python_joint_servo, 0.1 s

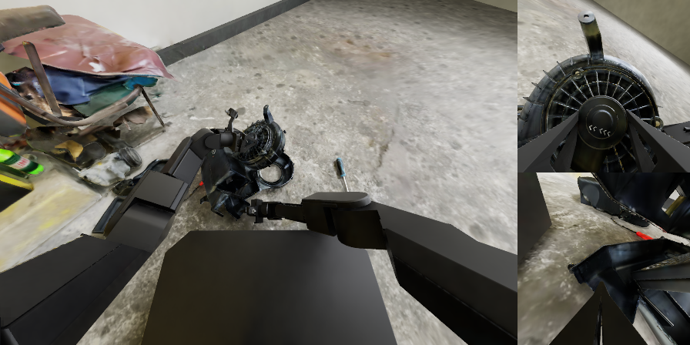R joints -32 3 104 -34 -21 7 -33, 420 97 40, 11 90 -43, 97 -1 24, 0. L joints 29 -14 -22 61 49 -40 -42, 638 55 287, 37 -82 -44, -75 -54 39, 65. Torso joints 328. Base. Camera 218 25 751, 50 0 -87, -1 -100 0
right.servo_j([-0.550, 0.044, 1.813, -0.590, -0.366, 0.128, -0.578])
right.gripper.move(0.000)
left.servo_j([0.514, -0.250, -0.392, 1.065, 0.853, -0.706, -0.738])
left.gripper.move(0.065)
torso.move(0.328)
base.move(0.000, 0.000, 0.000)

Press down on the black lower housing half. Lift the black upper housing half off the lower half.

right.servo_j([-0.548, 0.034, 1.818, -0.568, -0.362, 0.127, -0.574])
left.servo_j([0.510, -0.258, -0.382, 1.068, 0.870, -0.718, -0.737])
left.gripper.move(0.023)
base.move(0.000, 0.000, -0.001)
